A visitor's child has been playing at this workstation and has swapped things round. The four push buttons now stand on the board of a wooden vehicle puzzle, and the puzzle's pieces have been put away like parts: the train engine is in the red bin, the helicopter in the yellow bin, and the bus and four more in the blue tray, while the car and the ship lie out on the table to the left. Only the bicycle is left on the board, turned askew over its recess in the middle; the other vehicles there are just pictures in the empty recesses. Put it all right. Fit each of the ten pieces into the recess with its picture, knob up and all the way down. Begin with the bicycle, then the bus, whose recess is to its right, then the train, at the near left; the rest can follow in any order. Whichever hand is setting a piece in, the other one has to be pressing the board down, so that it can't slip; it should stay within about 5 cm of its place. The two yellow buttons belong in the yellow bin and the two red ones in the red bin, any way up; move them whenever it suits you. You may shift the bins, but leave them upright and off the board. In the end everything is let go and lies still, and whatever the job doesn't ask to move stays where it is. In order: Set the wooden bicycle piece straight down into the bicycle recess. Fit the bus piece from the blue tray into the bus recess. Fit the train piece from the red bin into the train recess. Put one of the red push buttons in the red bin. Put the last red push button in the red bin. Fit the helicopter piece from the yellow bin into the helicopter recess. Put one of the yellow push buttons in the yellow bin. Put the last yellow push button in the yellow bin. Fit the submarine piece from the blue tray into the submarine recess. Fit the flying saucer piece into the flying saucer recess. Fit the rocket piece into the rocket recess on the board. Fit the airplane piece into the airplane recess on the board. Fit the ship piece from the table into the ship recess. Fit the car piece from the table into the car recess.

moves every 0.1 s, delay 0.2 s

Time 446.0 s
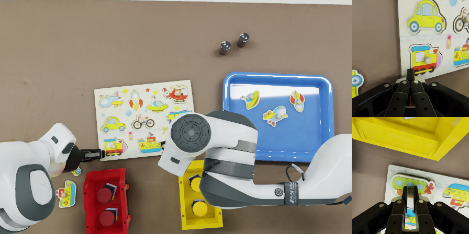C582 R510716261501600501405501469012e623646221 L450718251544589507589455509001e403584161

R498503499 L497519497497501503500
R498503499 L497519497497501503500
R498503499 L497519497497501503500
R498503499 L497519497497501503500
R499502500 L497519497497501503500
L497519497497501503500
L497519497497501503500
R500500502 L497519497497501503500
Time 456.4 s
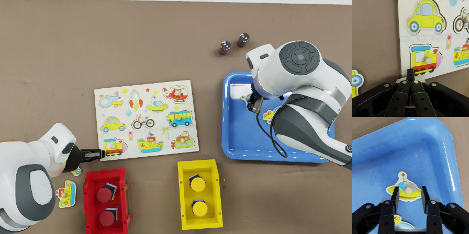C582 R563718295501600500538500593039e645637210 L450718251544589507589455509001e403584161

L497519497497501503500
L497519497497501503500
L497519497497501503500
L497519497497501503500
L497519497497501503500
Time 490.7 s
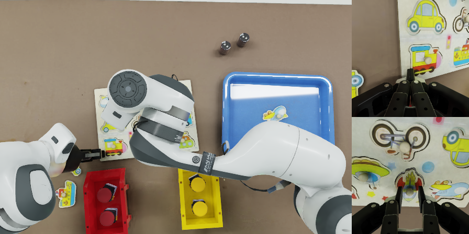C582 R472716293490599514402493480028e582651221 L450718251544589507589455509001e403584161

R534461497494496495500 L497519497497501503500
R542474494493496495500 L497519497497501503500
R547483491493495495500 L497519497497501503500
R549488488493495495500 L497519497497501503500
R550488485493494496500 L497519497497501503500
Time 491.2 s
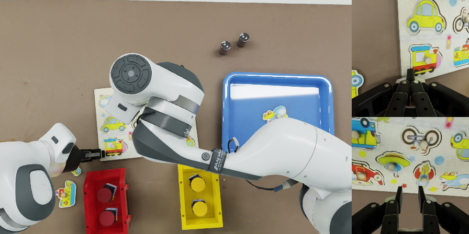C582 R482706294496599510402498480028e585646221 L450718251544589507589455509001e403584161

R549487484494494495500 L497519497497501503500
R549486483494494495500e539478498 L497519497497501503500
R549485483494494495505 L497519497497501503500
R550485483494494494505 L497519497497501503500
R551486484494494494505 L497519497497501503500
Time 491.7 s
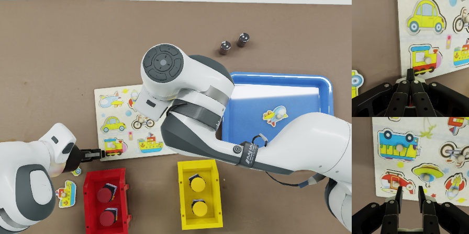C582 R501707292501600502403502477029e600644223 L450718251544589507589455509001e403584161

R550486484494495494500 L497519497497501503500
R549486484494495494500 L497519497497501503500
R549486484494495494500 L497519497497501503500
R549486485494494494500 L497519497497501503500
R549486485494494495500 L497519497497501503500
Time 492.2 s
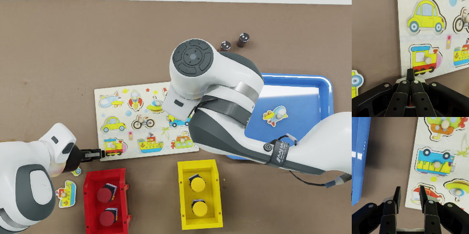C582 R520707289508600497404507474034e612641222 L450718251544589507589455509001e403584161

R549486485494494495500 L497519497497501503500
R549486485494495495500 L497519497497501503500
R549486484494495494500 L497519497497501503500
R549486484494495494500 L497519497497501503500
R548485484494494494500 L497519497497501503500
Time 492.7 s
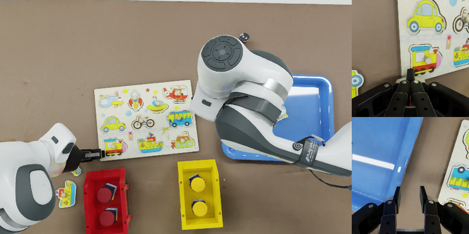C582 R538707287514599492405511471034e623640220 L450718251544589507589455509001e403584161

R548485485494494494500 L497519497497501503500
R548485485494495494505 L497519497497501503500
R548486485494495494505 L497519497497501503500
R548486485494495494505 L497519497497501503500
R548486485494495494500 L497519497497501503500
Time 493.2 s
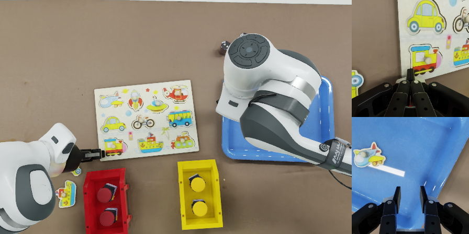C582 R554707285521597488407516468036e631638217 L450718251544589507589455509001e403584161

R548485485493495494500 L497519497497501503500
R548485485493495494500 L497519497497501503500
R546491486494495495500 L497519497497501503500
R542495486494495495500 L497519497497501503500
R531496488495496496500 L497519497497501503500
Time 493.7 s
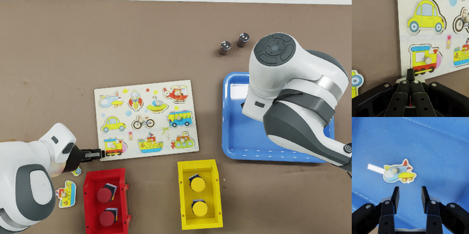C582 R571707283527595484409520464039e639636213 L450718251544589507589455509001e403584161

R521502490496496497500 L497519497497501503500
R513506493497496497500 L497519497497501503500
R509508494498496498500e503501498 L497519497497501503500
R506508497499497499500e503503499 L497519497497501503500
R505503499500497499500 L497519497497501503500
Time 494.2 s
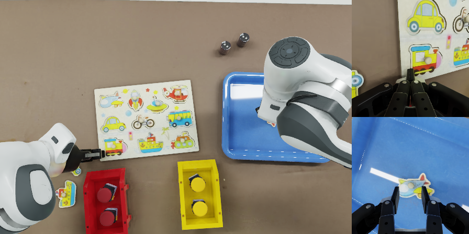C582 R581710280531593480410522462039e645636210 L450718251544589507589455509001e403584161

R503500500 L497519497497501503500
R501497501 L497519497497501503500
R500496501 L497519497497501503500
R500496501 L497519497497501503500
R500496501 L497519497497501503500
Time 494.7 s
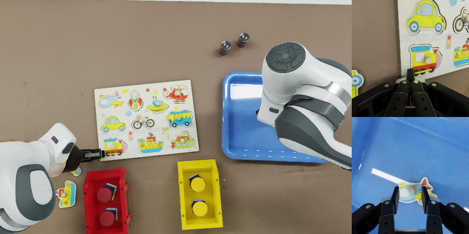C582 R582713279532593481411523461039e645637210 L450718251544589507589455509001e403584161

R500496501 L497519497497501503500
R500496501 L497519497497501503500
R501500501 L497519497497501503500
R502504501 L497519497497501503500
R502505500 L497519497497501503500
R501508500 L497519497497501503500
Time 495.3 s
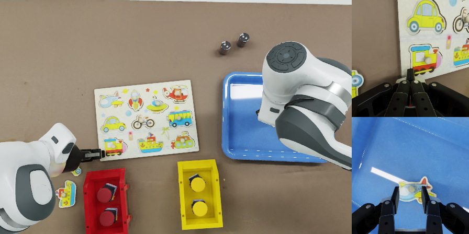C582 R582712279532593481411522459039e645637210 L450718251544589507589455509001e403584161

R500511500 L497519497497501503500
R500513500 L497519497497501503500
R499514500 L497519497497501503500
R498512500 L497519497497501503500
R498509500e501509502 L497519497497501503500
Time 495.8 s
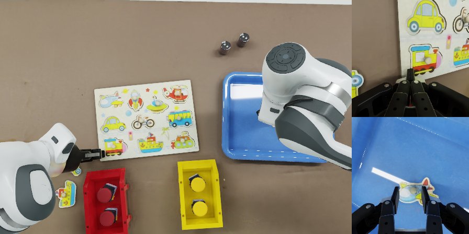C582 R583714279533593481412523459039e646638210 L450718251544589507589455509001e403584161

R497507500e501508502 L497519497497501503500
R497506500 L497519497497501503500
R497504499 L497519497497501503500
R497503499 L497519497497501503500
R498502499 L497519497497501503500
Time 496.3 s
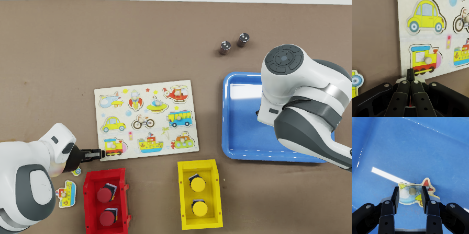C582 R583715279533593481412523459039e646639210 L450718251544589507589455509001e403584161

R498502500 L497519497497501503500
L497519497497501503500
L497519497497501503500
L497519497497501503500
L497519497497501503500
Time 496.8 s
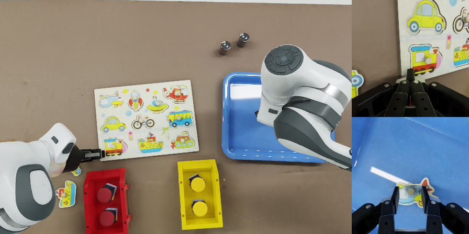C582 R583716279532593481412522459039e646640210 L450718251544589507589455509001e403584161

L497519497497501503500
L497519497497501503500
R500501500500500500493 L497519497497501503500
R500502500499500500493 L497519497497501503500
R500504500499500500484 L497519497497501503500
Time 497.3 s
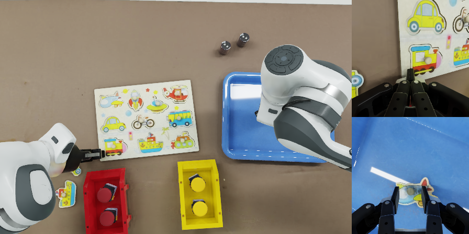C582 R583716279532593481411522459038e646640210 L450718251544589507589455509001e403584161

R500505500499500500490 L497519497497501503500
R500505500500500500491 L497519497497501503500
R500504500 L497519497497501503500
R500503500 L497519497497501503500
R500502500 L497519497497501503500
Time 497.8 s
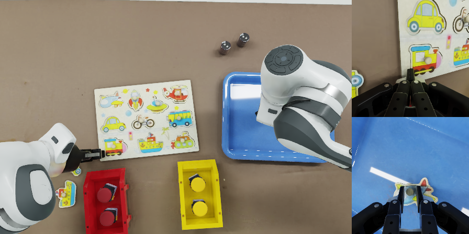C582 R582717279532593481411522459022e646641210 L450718251544589507589455509001e403584161

L497519497497501503500
L497519497497501503500
R501502500500500499478 L497519497497501503500
R501501500500500500478 L497519497497501503500
R500501501500500500479 L497519497497501503500
R500501501500500500488 L497519497497501503500
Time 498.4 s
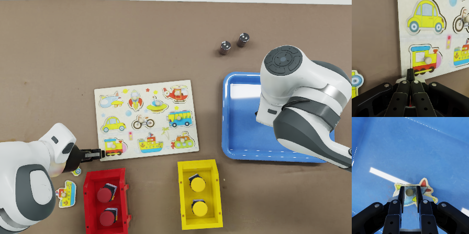C582 R582717279532593481411522459012e646641210 L450718251544589507589455509001e403584161

R500500501500500500489 L497519497497501503500
R500500501500500500488 L497519497497501503500
R500500501 L497519497497501503500
L497519497497501503500
L497519497497501503500
L497519497497501503500
L497519497497501503500
L497519497497501503500
L497519497497501503500
L497519497497501503500
L497519497497501503500
L497519497497501503500
L497519497497501503500
L497519497497501503500
R500490500500503500490 L497519497497501503500
R500479500500506500490 L497519497497501503500
R500469500499514500490 L497519497497501503500
R499459498499521500490 L497519497497501503500
R491456497498526500490 L497519497497501503500
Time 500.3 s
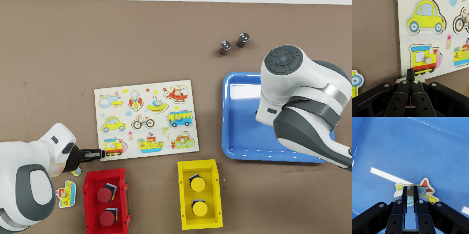C582 R582716280531593481409522464012e646640210 L450718251544589507589455509001e403584161

R484458496497528499490 L497519497497501503500
R474468496496528499490 L497519497497501503500
R467477496496528499490 L497519497497501503500
R464484497496528499490 L497519497497501503500
R464488497495528499490 L497519497497501503500
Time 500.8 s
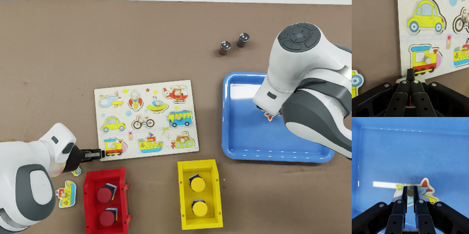C582 R575706281521594474402521497012e641637212 L450718251544589507589455509001e403584161

R465490497495528500490 L497519497497501503500
R465490498495529501490 L497519497497501503500
R464491499496529502490 L497519497497501503500
R464492499496529502490 L497519497497501503500
R463493499496529502490 L497519497497501503500
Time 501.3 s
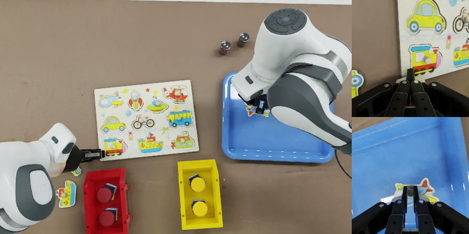C582 R562704282512594467408523531012e633637216 L450718251544589507589455509001e403584161

R462494498496528503490 L497519497497501503500
R461494498496528503490 L497519497497501503500
R461495498495528503490 L497519497497501503500
R461495498495528503490 L497519497497501503500
R460496498495528504490 L497519497497501503500
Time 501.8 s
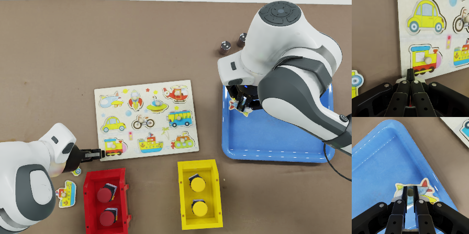C582 R549703284501594467423522559012e629638218 L450718251544589507589455509001e403584161

R459496498495528504490 L497519497497501503500
R459496497495529504490 L497519497497501503500
R460496497495528504490 L497519497497501503500
R460497496495528504490 L497519497497501503500
R460497495494528504490 L497519497497501503500
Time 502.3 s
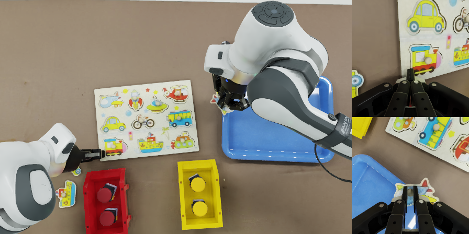C582 R535703286488595470449520584012e625639219 L450718251544589507589455509001e403584161

R460497494494528504490 L497519497497501503500
R460498492495527504490 L497519497497501503500
R460498492495527504490 L497519497497501503500
R461498491495527504490 L497519497497501503500
R462498492495527503490 L497519497497501503500
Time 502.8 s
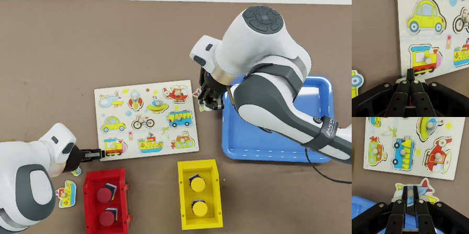C582 R521703289477595477482519597012e622639220 L450718251544589507589455509001e403584161

R463498492496527503490 L497519497497501503500
R464498494497527502490 L497519497497501503500
R465498495497527501490 L497519497497501503500
R467498496498527500490 L497519497497501503500
R468498498499527499490 L497519497497501503500
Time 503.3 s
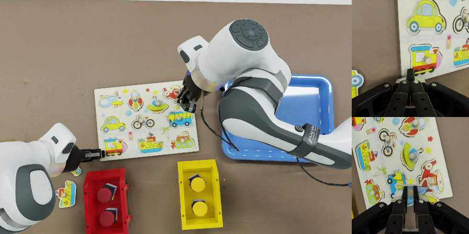C582 R505703289465593485516522596012e619640221 L450718251544589507589455509001e403584161

R468498499500527498490 L497519497497501503500
R469498499500527498490 L497519497497501503500
R469498499500527498490e481492500 L497519497497501503500
R469498499499528498490 L497519497497501503500
R469498500499528498490 L497519497497501503500
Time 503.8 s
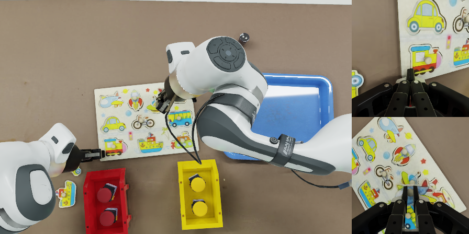C582 R490704291461592499551523583012e612638221 L450718251544589507589455509001e403584161

R468499502499528498490 L497519497497501503500
R468498504500528498490 L497519497497501503500
R467497507500528498490 L497519497497501503500
R467496508500529499490 L497519497497501503500
R467497508500529499490 L497519497497501503500
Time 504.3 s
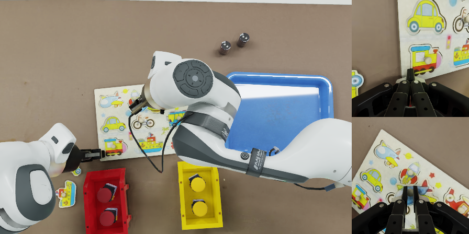C582 R477704290463592511577523560012e601635221 L450718251544589507589455509001e403584161

R467497509500529499490 L497519497497501503500
R466498508500529499490 L497519497497501503500
R466499509500529499490 L497519497497501503500
R466503508499529499490 L497519497497501503500
R469506508499529498490 L497519497497501503500
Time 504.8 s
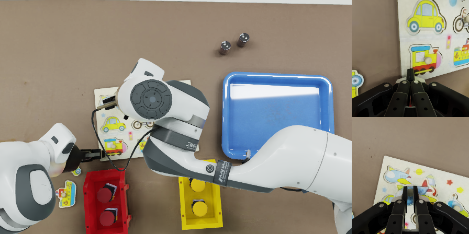C582 R463704292469592524593524529012e586634218 L450718251544589507589455509001e403584161

R480507506498521498490 L497519497497501503500
R488514505498514498490 L497519497497501503500
R495520505498508498490 L497519497497501503500
R499525505497506498490 L497519497497501503500
R499527503497504499490 L497519497497501503500
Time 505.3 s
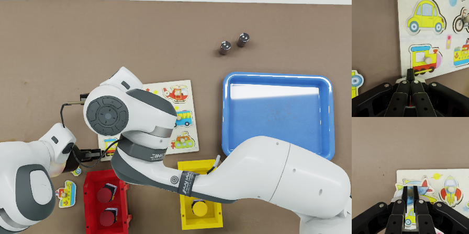C582 R454703293475592531597523508012e573636215 L450718251544589507589455509001e403584161

R497525501496504499490 L497519497497501503500
R497519500497503500490 L497519497497501503500
R498515499497503500490 L497519497497501503500
R499512499497502500490 L497519497497501503500
R500511499497502499490 L497519497497501503500
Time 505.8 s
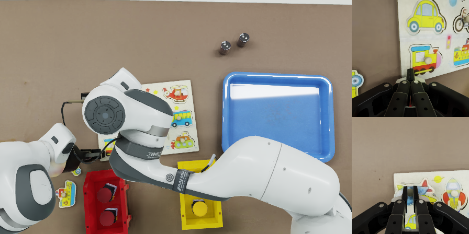C582 R453708295477592532597522505012e571638214 L450718251544589507589455509001e403584161

R500510499497502499490 L497519497497501503500
R500511498497502499490 L497519497497501503500
R500513498497502499490 L497519497497501503500
R499514498 L497519497497501503500
R499510498 L497519497497501503500
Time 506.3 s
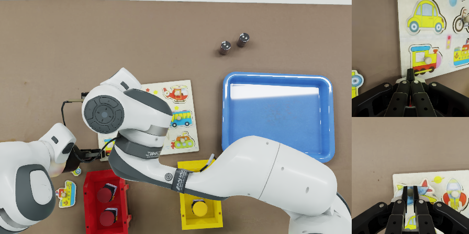C582 R453709295478592531597522504012e570639214 L450718251544589507589455509001e403584161

R500508499 L497519497497501503500
R500507499 L497519497497501503500
R500505499 L497519497497501503500
R500502499 L497519497497501503500
L497519497497501503500
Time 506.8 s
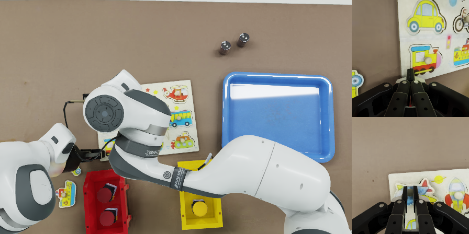C582 R453714295479593530598521503012e569642215 L450718251544589507589455509001e403584161

L497519497497501503500
R499498499 L497519497497501503500
R499498499 L497519497497501503500
L497519497497501503500
L497519497497501503500
L497519497497501503500
L497519497497501503500
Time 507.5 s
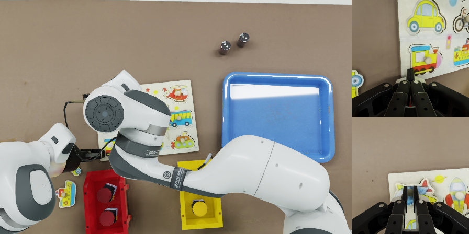C582 R453714295479593530598522503012e569643215 L450718251544589507589455509001e403584161

L497519497497501503500
L497519497497501503500
R501503500 L497519497497501503500
R500505499500501500490 L497519497497501503500
R499506499 L497519497497501503500
R499507499500502501490 L497519497497501503500
R498505499 L497519497497501503500
R498503499 L497519497497501503500
R498501499 L497519497497501503500
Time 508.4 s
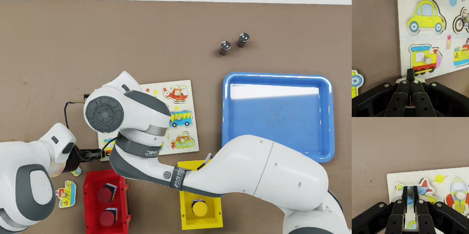C582 R453716295479593530598522501012e569643215 L450718251544589507589455509001e403584161

R498499499 L497519497497501503500
R497499499 L497519497497501503500
R497499499 L497519497497501503500
R498499499 L497519497497501503500
L497519497497501503500
L497519497497501503500
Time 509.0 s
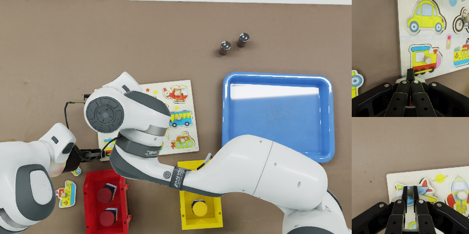C582 R453716294479593530597522500012e569644215 L450718251544589507589455509001e403584161

L497519497497501503500
L497519497497501503500
L497519497497501503500
L497519497497501503500
L497519497497501503500
L497519497497501503500
L497519497497501503500
L497519497497501503500
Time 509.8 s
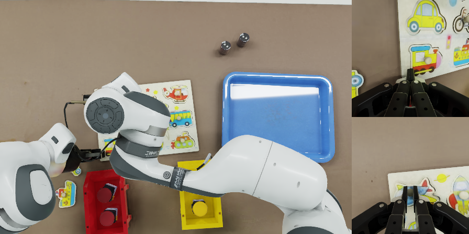C582 R452716294478593530597523501012e569644215 L450718251544589507589455509001e403584161

L497519497497501503500
L497519497497501503500
L497519497497501503500
L497519497497501503500
L497519497497501503500
L497519497497501503500
L497519497497501503500
L497519497497501503500
L497519497497501503500
L497519497497501503500
L497519497497501503500
R500502500 L497519497497501503500
R500503500 L497519497497501503500
R500504500 L497519497497501503500
R500504499 L497519497497501503500
R499505499 L497519497497501503500
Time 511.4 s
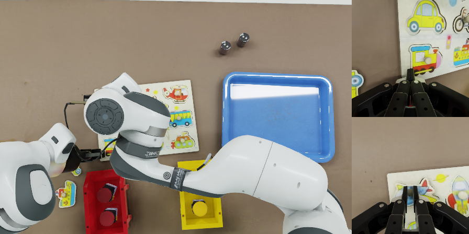C582 R453716294479593530597522501012e569643215 L450718251544589507589455509001e403584161

R499507500 L497519497497501503500
R499506500 L497519497497501503500
R498504501 L497519497497501503500
R499504500 L497519497497501503500
R499504500 L497519497497501503500
